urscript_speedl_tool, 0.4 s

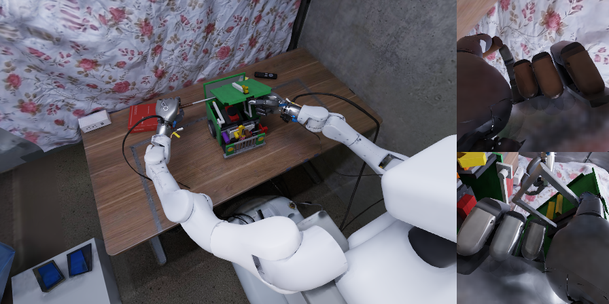R 75 684 643, -93 -2 -37, 33 -48 -81, 63, tips -72 -125 233, -71 -203 233, -25 -142 141, -5 -144 132, 11 -151 128. L -223 788 711, 2 72 69, -33 -65 69, 13, tips -66 152 213, -68 177 217, -35 149 126, -22 154 116, -3 163 109. Camera 963, 0 86 51, 100 0 0

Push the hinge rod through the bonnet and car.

speedl(in_tool([-0.008, -0.001, 0.024, 0.00, -0.01, 0.10]), a=5) # right
rq_move(199) # right
set_thumb([0.000, 0.000, 0.000]) # right
set_index([0.000, 0.000, 0.000]) # right
set_middle([0.000, 0.000, 0.000]) # right
set_ring([0.000, 0.000, 0.000]) # right
set_little([0.000, 0.000, 0.000]) # right
speedl(in_tool([0.000, 0.000, 0.000, 0.00, 0.00, 0.00]), a=5) # left
rq_move(255) # left
set_thumb([0.000, 0.000, 0.000]) # left
set_index([0.000, 0.000, 0.000]) # left
set_middle([0.000, 0.000, 0.000]) # left
set_ring([0.000, 0.000, 0.000]) # left
set_little([0.000, 0.000, 0.000]) # left
